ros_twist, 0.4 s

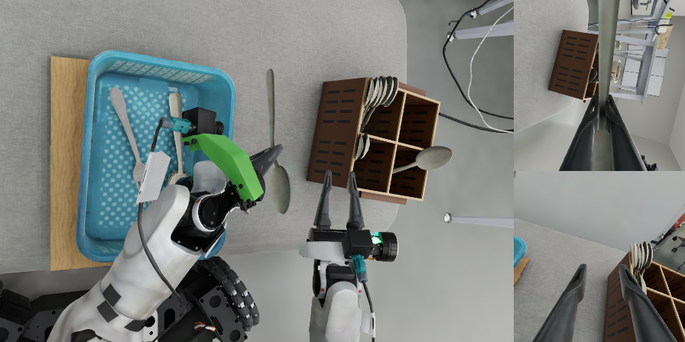R 261 -220 200, 99 -13 -11, -8 -92 37, 30. L 307 -99 212, 45 -84 -31, 14 -28 95, 7. Camera 312 193 716, -5 -47 -88, -1 -88 48

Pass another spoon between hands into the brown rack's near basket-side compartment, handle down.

right_twist: {linear: {x: -0.056, y: 0.135, z: 0.021}, angular: {x: 0.66, y: -1.21, z: 0.54}}
right_gripper: {position: 0.031}
left_twist: {linear: {x: -0.012, y: -0.022, z: 0.049}, angular: {x: -0.35, y: 0.20, z: 0.02}}
left_gripper: {position: 0.000}
